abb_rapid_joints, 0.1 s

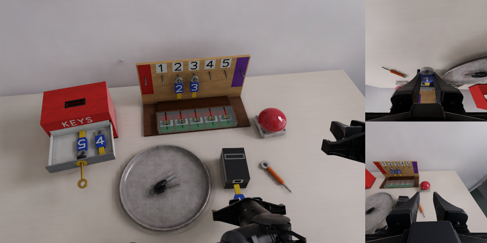R joints -10 44 -45 1 36 -1, 264 -322 308, 86 -4 -50, -5 -100 -1, 32. L joints -78 133 -101 34 58 88, 221 -150 57, 54 -4 -84, 3 100 -3, 28. Camera 14 24 698, 61 -7 -79, -12 -99 0
T_ROB_R: MoveAbsJ [-10.0,44.5,-44.7,0.9,35.7,-1.1], vmax, fine, tool0;
T_ROB_R: g_MoveTo 31.8;
T_ROB_L: MoveAbsJ [-77.5,132.6,-101.4,34.1,58.2,88.0], vmax, fine, tool0;
T_ROB_L: g_MoveTo 27.7;

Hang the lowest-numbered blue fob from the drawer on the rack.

T_ROB_R: g_MoveTo 32.2;
T_ROB_L: MoveAbsJ [-77.8,126.5,-98.1,39.6,59.3,68.4], vmax, fine, tool0;
T_ROB_L: g_MoveTo 0.0;
